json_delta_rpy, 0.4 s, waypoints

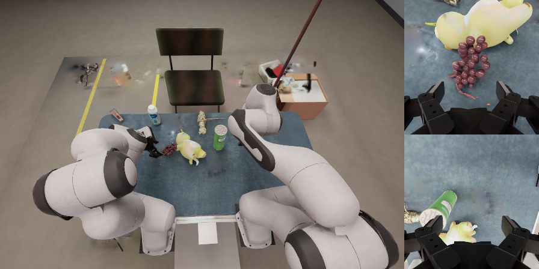R 322 -173 302, 2 12 -99, -100 0 -2, 85. L 369 248 122, 17 -46 -87, -93 -36 1, 76. Camera -134 31 1109, 51 -3 -86, -5 -100 0

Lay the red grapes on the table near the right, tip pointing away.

{"right": {"position": {"x": -0.1, "y": 0.1, "z": 0.1}, "rotation": {"roll": 0.0, "pitch": 0.1, "yaw": 0.1}}, "left": {"position": {"x": 18.4, "y": 8.1, "z": -41.8}, "rotation": {"roll": -6.3, "pitch": -5.2, "yaw": -17.7}, "grip": 1.00}}
